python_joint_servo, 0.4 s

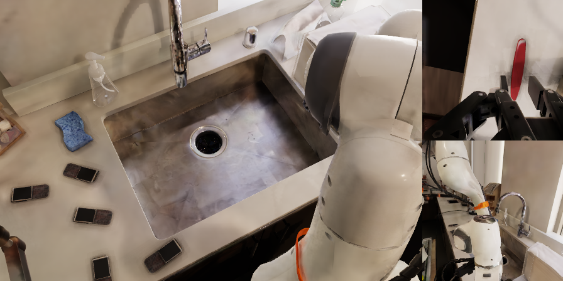R joints -23 20 -27 -142 20 171 8, 293 -429 20, 5 -21 -98, 97 25 -1, 30. Camera -4 206 961, 45 -21 -87, -42 -91 0
arm.servo_j([-0.402, 0.349, -0.473, -2.484, 0.345, 2.987, 0.132])
arm.gripper.move(0.030)

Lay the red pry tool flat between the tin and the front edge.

arm.servo_j([-0.397, 0.342, -0.480, -2.488, 0.339, 2.980, 0.138])
